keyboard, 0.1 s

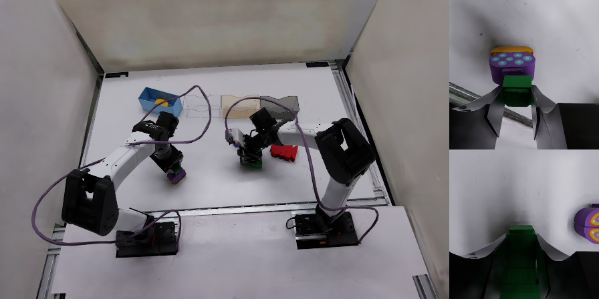R 54 903 459, -66 75 -4, -3 2 100, 31. L -202 843 400, -9 98 19, 69 -8 72, 31. Camera 936, -2 88 48, 100 2 0

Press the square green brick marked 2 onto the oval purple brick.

R> x15 L> x15
